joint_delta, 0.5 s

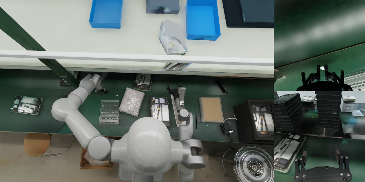R joints -22 8 2 -121 7 25 7, 459 -217 198, 95 15 -29, 16 -99 1, 71. L joints -85 45 126 -67 -105 53 1, 442 368 34, 0 1 -100, -27 -96 -1, 10. Camera 61 46 1282, 30 2 -95, 4 -100 -1

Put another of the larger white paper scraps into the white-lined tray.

L470510474375385506659493
